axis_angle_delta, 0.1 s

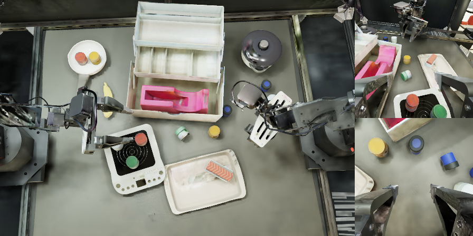R 39 -224 78, 23 25 -94, 79 -61 3, 47. L 20 112 176, -5 -94 -32, -99 1 12, 65. Camera -185 -2 943, 27 -1 -96, -4 -100 0

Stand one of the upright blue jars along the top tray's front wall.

right position: 1.3 1.9 1.0; rotation: 0.01 0.13 0.99 7.7; gripper: 4.7
left position: 0.0 0.0 0.0
